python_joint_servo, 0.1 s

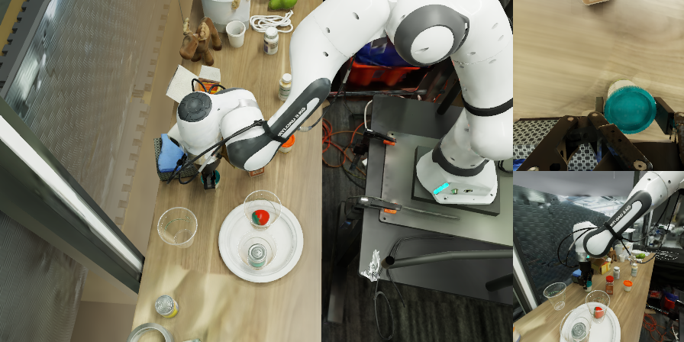R joints -9 38 28 -101 -25 133 11, 631 190 48, 0 -1 -100, -35 94 -1, 52. Camera 406 638 1105, 9 -42 -90, -98 -22 0
arm.servo_j([-0.152, 0.668, 0.497, -1.768, -0.430, 2.323, 0.184])
arm.gripper.move(0.052)

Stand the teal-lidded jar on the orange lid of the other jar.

arm.servo_j([-0.176, 0.600, 0.532, -1.763, -0.389, 2.255, 0.158])
arm.gripper.move(0.025)
